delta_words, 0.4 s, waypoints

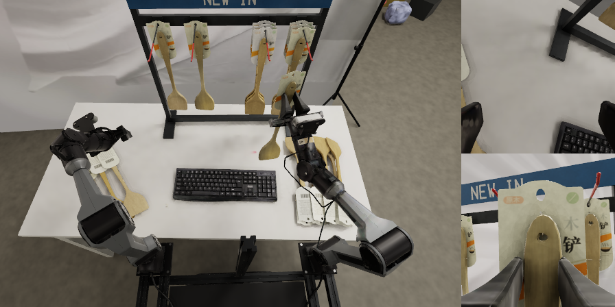R 180 556 528, -22 -32 92, 96 8 26, 27. L -403 740 493, 14 81 57, 90 -34 27, 99. Camera 1016, 0 86 51, 100 0 0

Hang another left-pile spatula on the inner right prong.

R right 44 up 19 away 13 tipaway 4 cw 14 tipright 4 close 27 L left 81 down 36 away 11 tipnear 10 ccw 10 tipleft 8 open 1
